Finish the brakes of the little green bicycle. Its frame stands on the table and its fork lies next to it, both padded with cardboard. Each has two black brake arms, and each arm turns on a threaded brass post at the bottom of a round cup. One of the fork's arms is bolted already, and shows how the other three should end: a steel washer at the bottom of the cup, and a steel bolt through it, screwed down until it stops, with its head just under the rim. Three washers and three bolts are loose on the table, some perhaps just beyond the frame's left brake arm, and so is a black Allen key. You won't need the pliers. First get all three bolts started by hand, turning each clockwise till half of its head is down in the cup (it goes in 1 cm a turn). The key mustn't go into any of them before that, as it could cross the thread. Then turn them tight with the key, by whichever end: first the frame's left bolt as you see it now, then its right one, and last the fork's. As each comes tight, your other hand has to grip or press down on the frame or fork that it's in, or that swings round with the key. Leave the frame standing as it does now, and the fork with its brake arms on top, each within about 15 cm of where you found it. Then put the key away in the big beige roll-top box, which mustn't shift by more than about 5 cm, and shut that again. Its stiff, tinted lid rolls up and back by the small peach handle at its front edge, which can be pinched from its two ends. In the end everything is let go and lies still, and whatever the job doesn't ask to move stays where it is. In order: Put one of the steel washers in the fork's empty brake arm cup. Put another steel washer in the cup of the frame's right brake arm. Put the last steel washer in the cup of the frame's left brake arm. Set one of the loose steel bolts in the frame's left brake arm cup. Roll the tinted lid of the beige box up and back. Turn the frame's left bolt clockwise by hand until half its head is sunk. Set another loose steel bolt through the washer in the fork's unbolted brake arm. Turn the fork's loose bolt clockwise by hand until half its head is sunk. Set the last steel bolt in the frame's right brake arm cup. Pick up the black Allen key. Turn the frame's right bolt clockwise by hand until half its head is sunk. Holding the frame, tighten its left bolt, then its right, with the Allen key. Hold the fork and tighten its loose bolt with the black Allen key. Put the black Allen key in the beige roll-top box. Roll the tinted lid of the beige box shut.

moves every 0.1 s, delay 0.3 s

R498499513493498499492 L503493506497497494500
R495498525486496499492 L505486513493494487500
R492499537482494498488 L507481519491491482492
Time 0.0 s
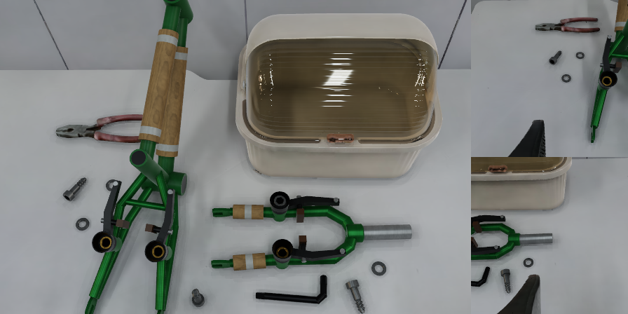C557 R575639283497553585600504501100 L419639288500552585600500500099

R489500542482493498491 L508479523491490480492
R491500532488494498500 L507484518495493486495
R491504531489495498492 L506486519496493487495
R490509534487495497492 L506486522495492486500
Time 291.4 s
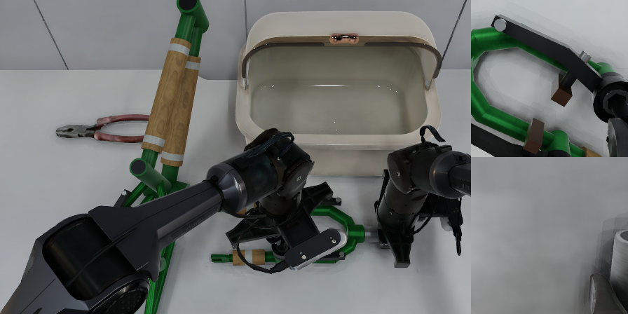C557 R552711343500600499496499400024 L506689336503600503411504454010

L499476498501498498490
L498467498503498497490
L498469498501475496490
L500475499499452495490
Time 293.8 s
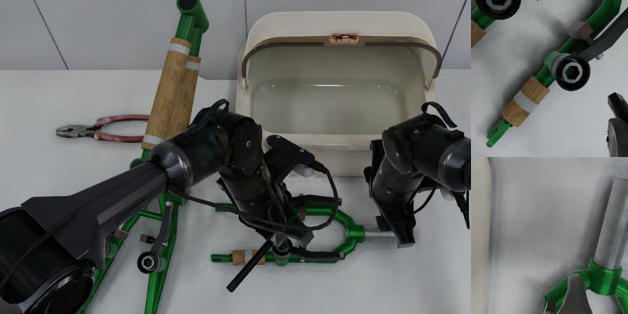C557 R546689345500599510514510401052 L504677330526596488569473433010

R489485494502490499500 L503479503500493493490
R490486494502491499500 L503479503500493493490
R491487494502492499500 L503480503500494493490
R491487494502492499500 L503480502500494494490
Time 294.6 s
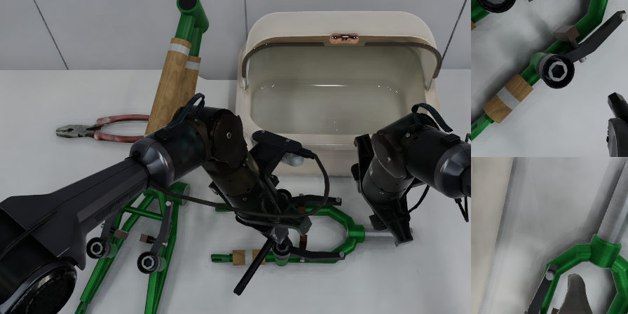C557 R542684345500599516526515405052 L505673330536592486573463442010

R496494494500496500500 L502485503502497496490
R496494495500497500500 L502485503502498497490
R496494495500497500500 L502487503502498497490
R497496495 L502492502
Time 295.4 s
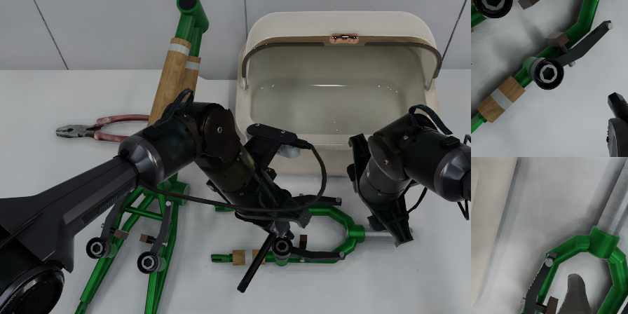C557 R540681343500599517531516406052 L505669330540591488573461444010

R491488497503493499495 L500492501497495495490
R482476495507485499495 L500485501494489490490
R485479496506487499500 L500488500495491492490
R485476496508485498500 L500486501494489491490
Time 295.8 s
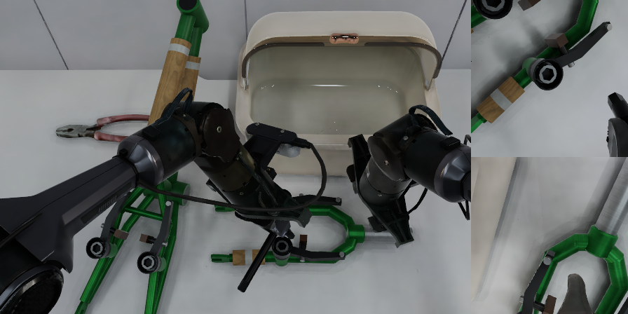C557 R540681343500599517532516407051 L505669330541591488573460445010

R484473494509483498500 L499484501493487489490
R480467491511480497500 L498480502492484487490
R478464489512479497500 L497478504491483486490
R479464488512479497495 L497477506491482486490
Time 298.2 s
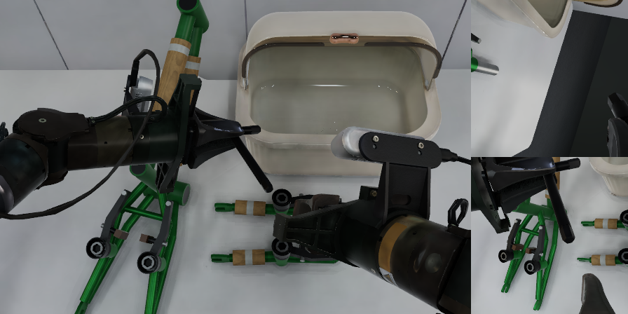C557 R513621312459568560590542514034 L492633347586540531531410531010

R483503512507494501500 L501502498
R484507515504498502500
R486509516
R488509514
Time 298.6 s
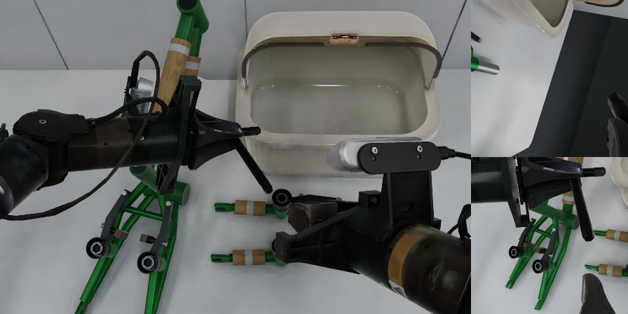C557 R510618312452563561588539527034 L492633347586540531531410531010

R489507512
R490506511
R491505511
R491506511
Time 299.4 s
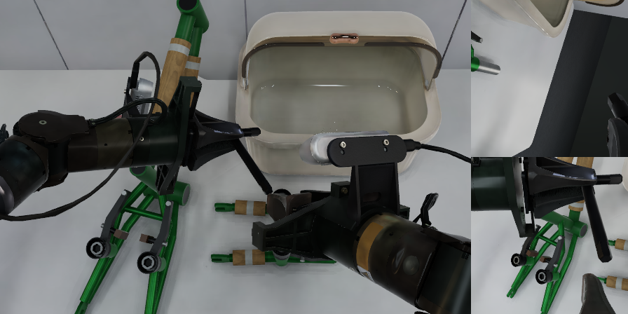C557 R505623317451561562587539529034 L492634346586540531531410531010

R496501506
R496500505
R496500505
R497500504
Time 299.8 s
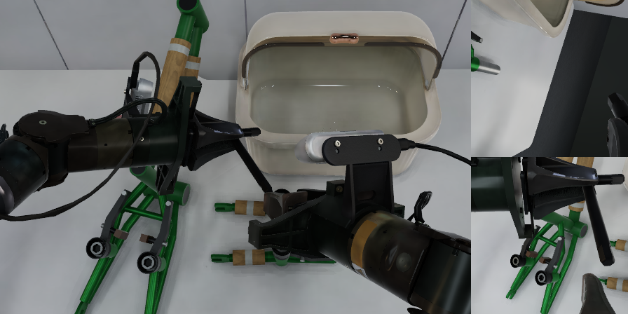C557 R505623318451562562587539529034 L492634346586540531531410531010

R498500503
R499499502
hold
hold
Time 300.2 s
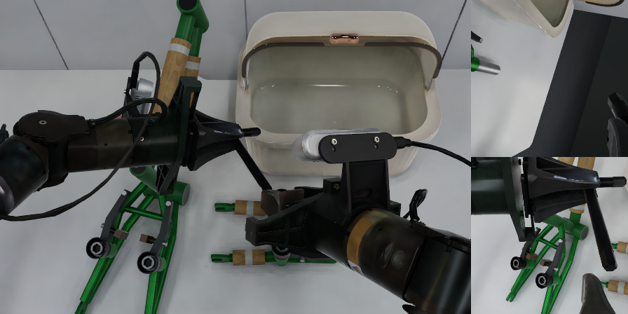C557 R504624319451561562587539530034 L492634346586540531531410531010

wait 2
R494503511500498500500
R489507520501497501500
R486508522501496501500
R487508517501497501500
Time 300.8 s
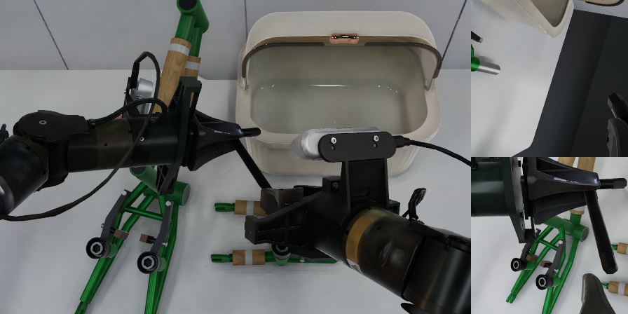C557 R504624319451561563587539529034 L492634346586540531531410531010

R488506513
R492503507
R493504505
R494504505
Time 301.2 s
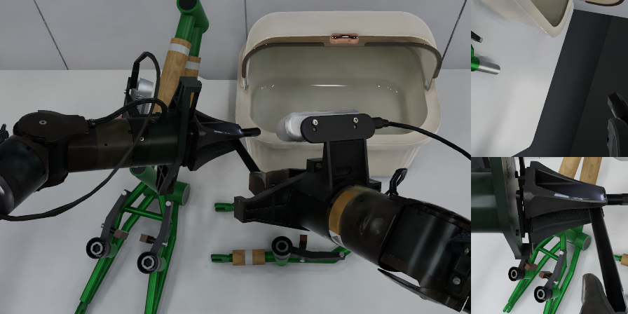C557 R500627327450560562586539532034 L492634346586540531531410531010

R493504506
R495502504
R496502504
R496502504
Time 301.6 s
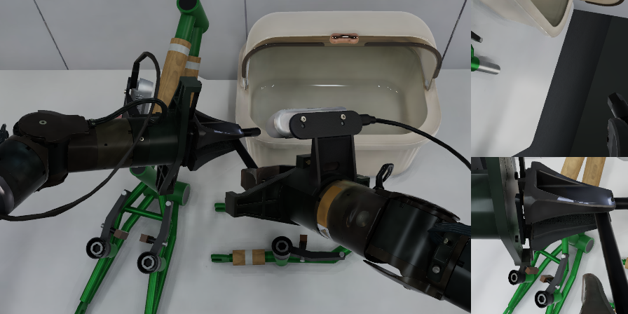C557 R498630329449560562586539533034 L492634346586540531531410531010

R495503505
R495503505
R496501504
R498499502
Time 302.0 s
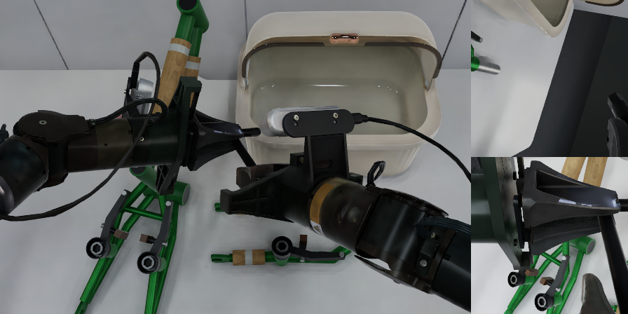C557 R497631330449560562586539533034 L492634346586540531531410531010

R499498501
R500498501
R500498500500500501466
R500498500500500501466
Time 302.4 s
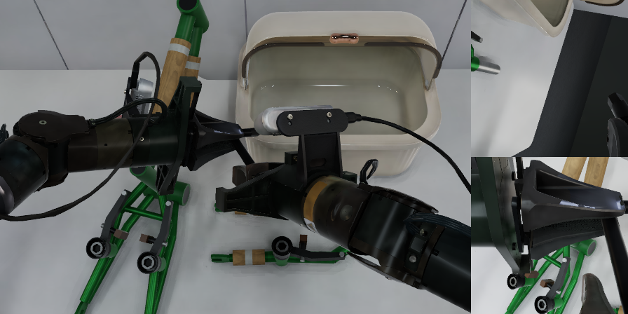C557 R496632331449560562586539533034 L492634346586540531531410531010

R499498500500500501482
R499498500500500501491
R500499500500500500491
R500498500500500500491
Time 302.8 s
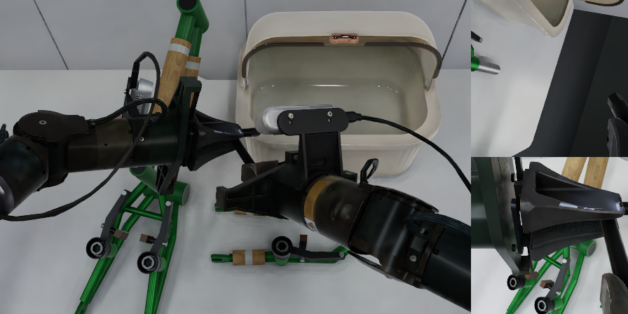C557 R496632332449560562586539533010 L492634346586540531531410531010

hold
hold
hold
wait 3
R499500500 L500500500500501500524
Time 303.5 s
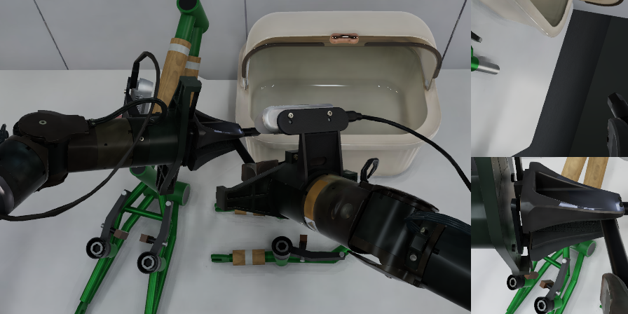C557 R496632332449560562586539533010 L492633346586540531531410531010

L500500500500501500524
L501500499500501500517
R500503499
R501503499 L487495496
R501503500 L474490491
R501503500 L464486486
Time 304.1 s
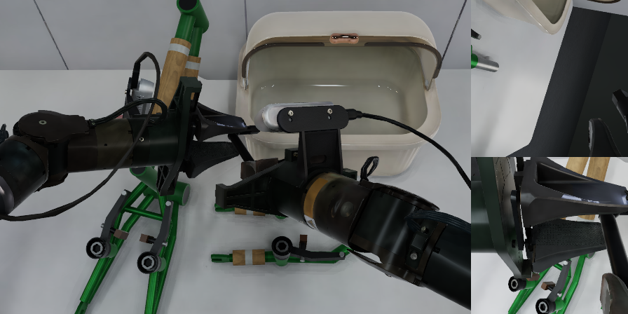C557 R496631332449560562586540533010 L492633346587540530530410531033

R501503499 L474490488
R501503499 L480498488502501506500
R501502500 L482505487506503512500
R513504508500502497491 L484509486508504515500
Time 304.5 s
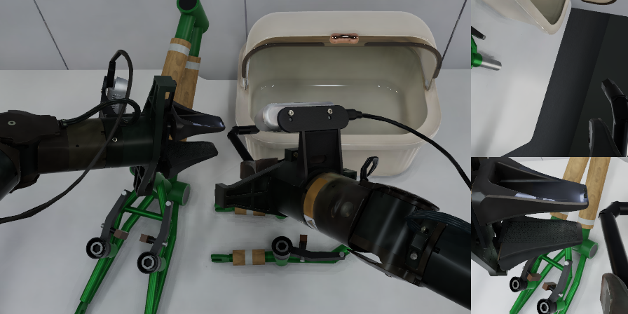C557 R496631332449560562586540532010 L484630344587539531530410530033

R525508515500504494491 L486510487509504515500
R529510516500505493491 L489510490508503513500
R530512520500507492491 L490510493509503512500
R531512524500509491491 L489510495510502513500
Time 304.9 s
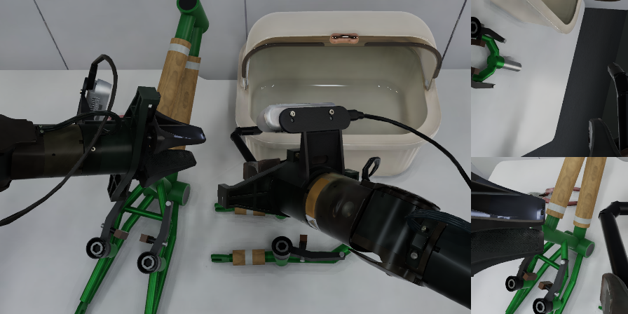C557 R498632333451561562587538532010 L479630340583547530542412523033

R531512527500510489491 L489509496510503513500
R533514529500510488491 L489509496510503513500
R534513529500511488491 L489508495510503513500
R533511528500511489491 L489508496510503513500
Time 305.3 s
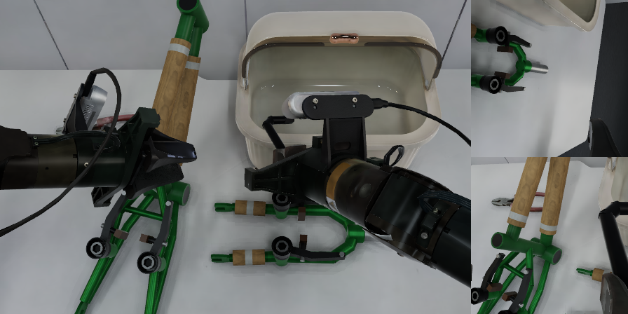C557 R507636340460564566592531525010 L476633337578555531554417512033

R535510527500511489491 L488507496511503513500
R537510527499511489491 L487507497511504513500
R537509525499511490491 L487506498511504513500
R538509524500511489491 L487505498511504513500
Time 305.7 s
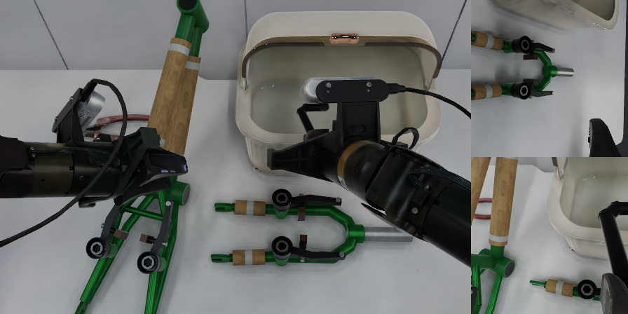C557 R517641348476568569597519515010 L472636335571562533565424501033

R539509523500511489491 L487505498511503513500
R539508522500511489491 L487505499511503512500
R528514525500508493491 L486504499512504513500
R516522529500505496491 L484503500513505515500
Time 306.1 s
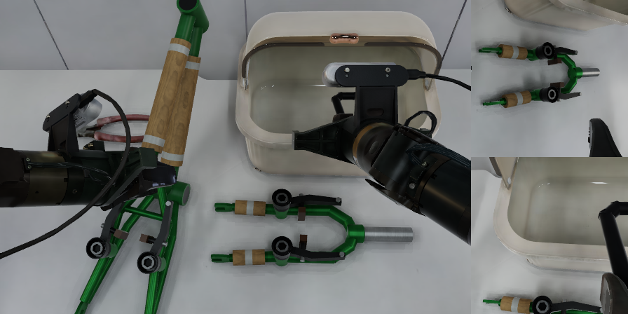C557 R529645356492571570600508504010 L468637333564567536575434489033

R507519523500503499491 L487502501511504512500
R502520525 L487501501511504513500
R501521528 L485500501513504514500
R500515523 L488500501511503511500
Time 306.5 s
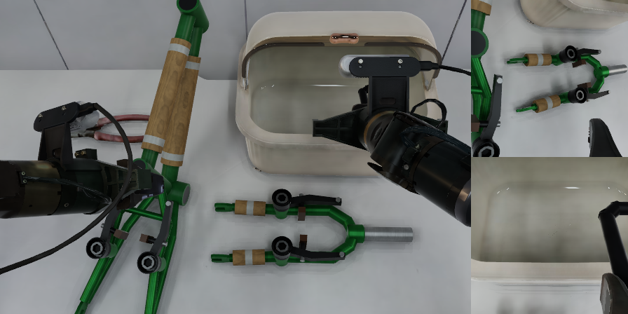C557 R537651364503572569600500496010 L464639332557571541582448478033

R501516521 L486499502512504512500
R501516522 L485498502513505514500
R501518525 L482496502515506517500
R502520525 L481495503516506517500
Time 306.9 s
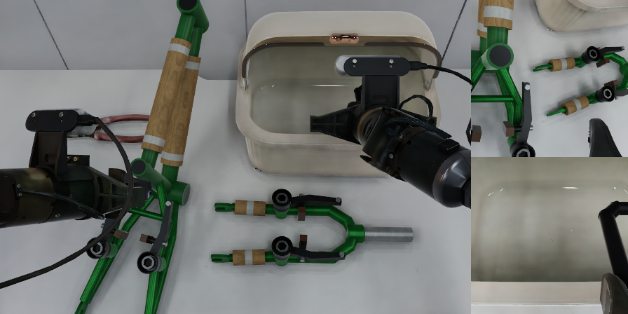C557 R538660372503572569600500496010 L459639331549574546587463467033

R502520526 L481493503517506517500
R502520526 L482492504517507518500
R502511518 L488494504512505512500
R502510516 L494496504507502506500
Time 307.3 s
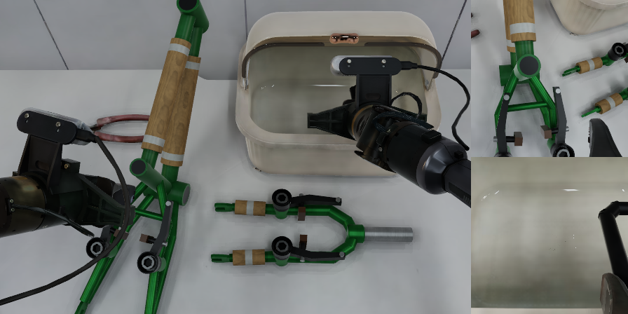C557 R538667378503572569600500496010 L454639331540575553589483457033

R502509516 L498497503504500502500
R502509517 L499497503503499500500
R502505512 L500497503
R502504511 L500497503
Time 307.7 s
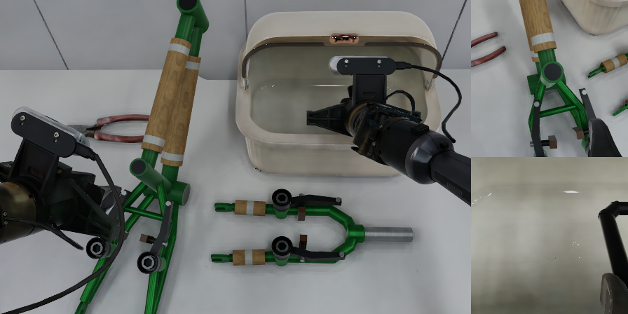C557 R538674385503572569600500496010 L450638331534574559587499451033

R502503510 L501497502
R502503510 L500498501
R502503509
R502503509
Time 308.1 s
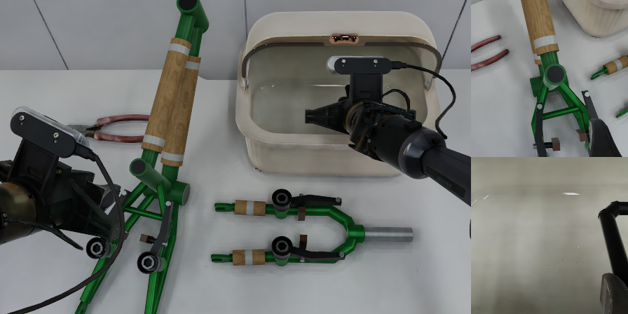C557 R538677388503572569600500496010 L450637332534572560587500451033

R502502509
R502502509
R503500507
R503498505
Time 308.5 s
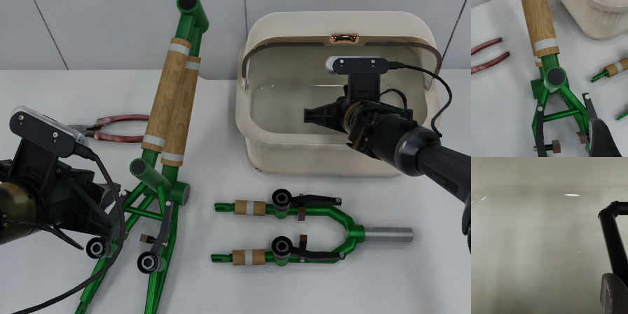C557 R538679390503572569600500496010 L450637332534572561587500451033

R502496503
R502495503
R502495503
R502496502
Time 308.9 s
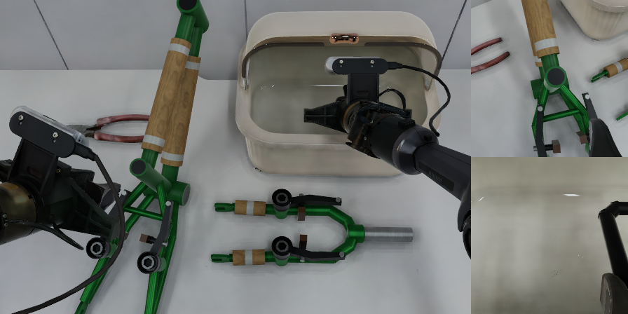C557 R538681391503572569600500496010 L450637332534572561587500451033

R502498501
R502499501
hold
hold
hold
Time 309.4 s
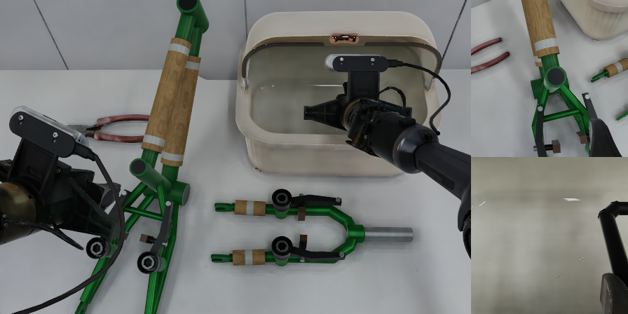C557 R538680392503572570600501496010 L450637332534572561587500451033

hold
hold
hold
hold
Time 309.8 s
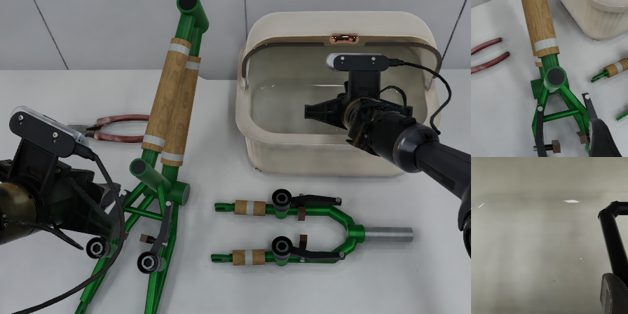C557 R538680392503571570600500495010 L450637332534572561587500451033

R500502502
R500504504
R500506505
R500507505
R499507505
R499507506
R499507506
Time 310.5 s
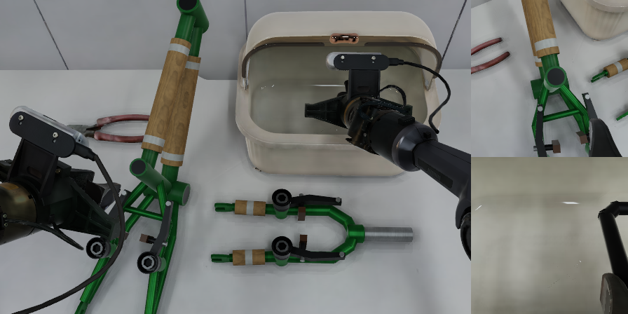C557 R539680393504571570600500494010 L450637332534572561587500451033

R499507505501499500491
R499507505
R498507506
R497506507
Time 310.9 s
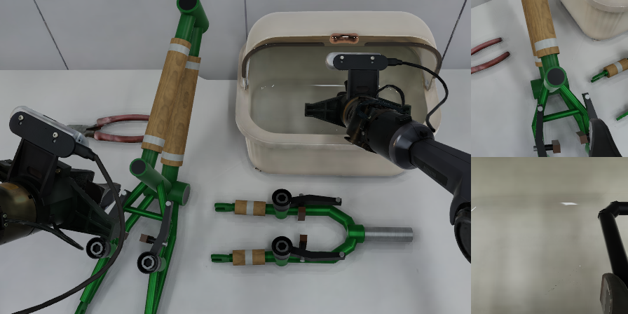C557 R539683395504571570600500494010 L450637332534572561587500451033

R497505507
R497505507
R496506507
R496506506
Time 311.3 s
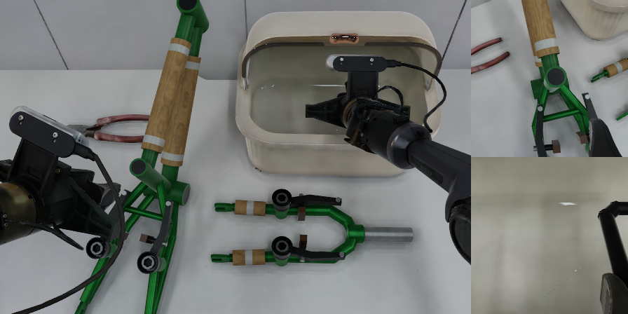C557 R540685397505571570600499494010 L450637332534572561587500451033

R496506506
R497506506
R497506506
R497506506
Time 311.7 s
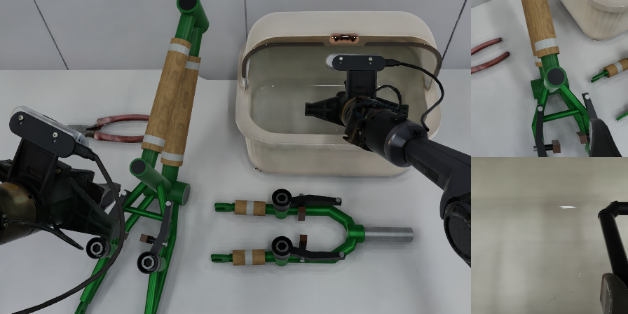C557 R540687399505571570600499494010 L450637332534572561587500451033

R496506506
R496506506
R496507505499498501491
R496507505
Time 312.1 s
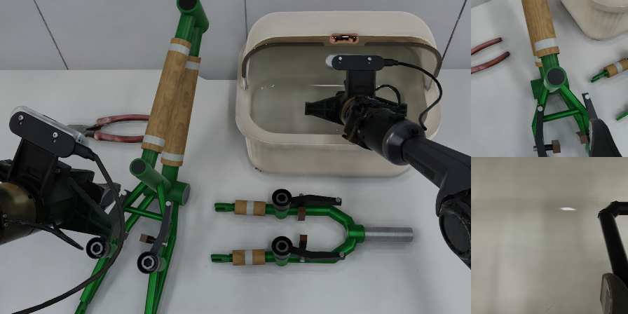C557 R540689401505571570600499494010 L450637332534572561587500451033

R496507505
R497507505498499501491
R497507504497499501491
R498508504496499501491
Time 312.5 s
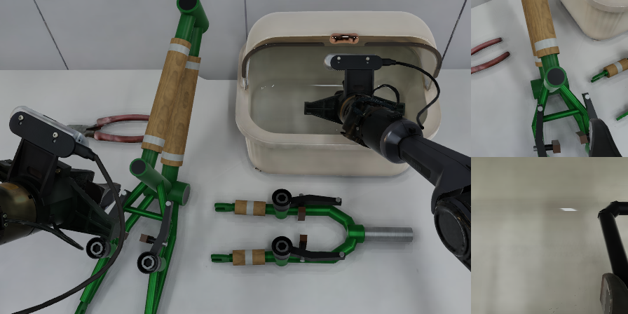C557 R540691402505572570600499494010 L450637332534572561587500451033

R499508502497500500491
R499509502496500500491
R499509502496500500491
R499509503496499500491
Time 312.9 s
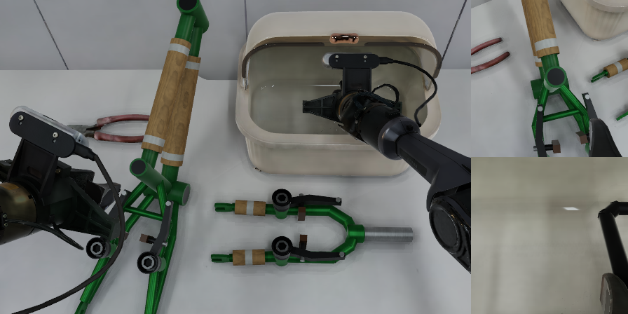C557 R539693404504573568600500495010 L450637332534572561587500451033

R499508502496499500491
R499508501496499500491
R499509500495499501491
R498509500494500501491
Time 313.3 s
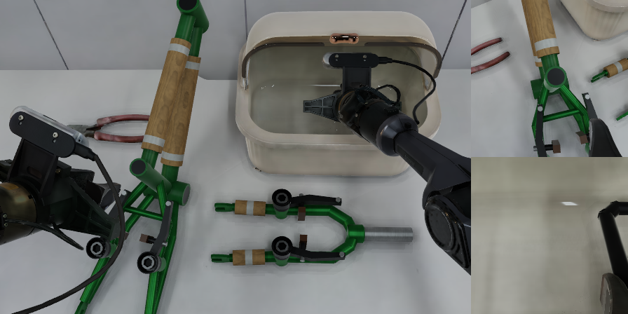C557 R540696405504576565600499494010 L450637332534572561587500451033

R498507500496500501491
R499507500496499500491
R499508501495499500491
R498509501494499501491
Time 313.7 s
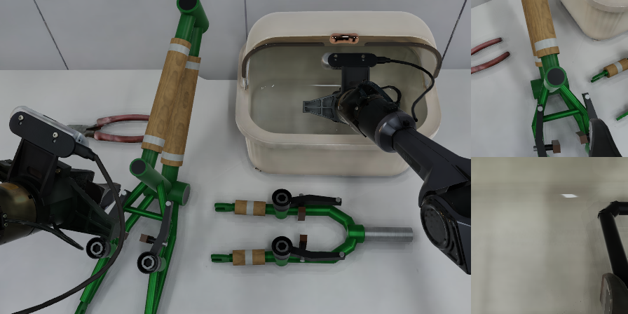C557 R540698406504579561600499494010 L450637332534572561587500451033

R498507500496499501491
R498504499
R498501500
R498500500500500501517
